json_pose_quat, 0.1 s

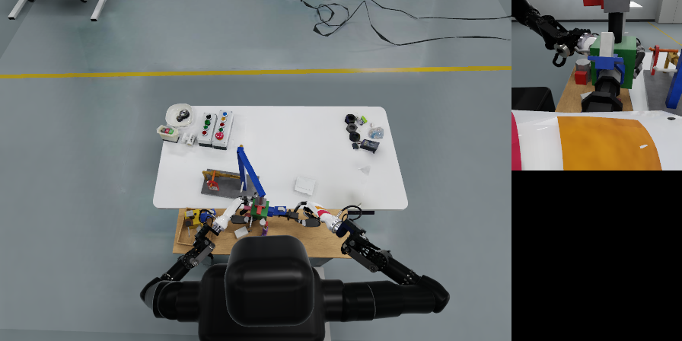R 310 -140 173, -5 97 -26, 100 5 -1, 25, tips -70 112 181, -80 167 200, -69 120 144, -87 119 134, -108 124 126. L 332 15 158, -17 -97 16, 99 -17 2, 64, tips -1 129 174, 1 212 182, 17 144 132, 32 153 122, 53 161 116. Camera -15 8 1237, 44 1 -90, 1 -100 -1
{"right": {"position": [0.310, -0.140, 0.173], "rotation": [0.445, -0.550, -0.571, -0.416], "gripper": 0.025, "thumb": [-0.070, 0.112, 0.181], "index": [-0.080, 0.167, 0.200], "middle": [-0.069, 0.120, 0.144], "ring": [-0.087, 0.119, 0.134], "little": [-0.108, 0.124, 0.126]}, "left": {"position": [0.332, 0.015, 0.158], "rotation": [0.496, 0.502, 0.412, -0.576], "gripper": 0.064, "thumb": [-0.001, 0.129, 0.174], "index": [0.001, 0.212, 0.182], "middle": [0.017, 0.144, 0.132], "ring": [0.032, 0.153, 0.122], "little": [0.053, 0.161, 0.116]}}

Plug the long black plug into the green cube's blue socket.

{"right": {"position": [0.312, -0.132, 0.174], "rotation": [0.445, -0.549, -0.571, -0.417], "gripper": 0.007}, "left": {"gripper": 0.048, "thumb": [-0.001, 0.128, 0.174], "index": [0.001, 0.211, 0.182]}}
